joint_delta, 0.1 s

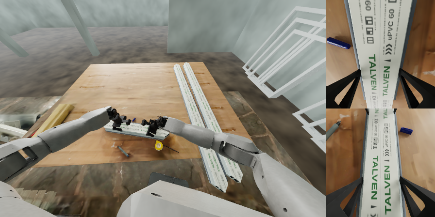R joints -51 -11 91 78 -32 -34 25, 445 270 37, -4 61 -79, 100 6 0, 89. L joints 5 71 -33 -92 -11 13 62, 432 501 35, 1 -8 -100, -100 -6 0, 89. Torso joints -50. Base. Head 12 53. Camera 148 72 774, 59 13 -79, 21 -98 0

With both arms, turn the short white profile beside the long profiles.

R502504501494501502498461 L500498499501499500499461 B500500500 E500501
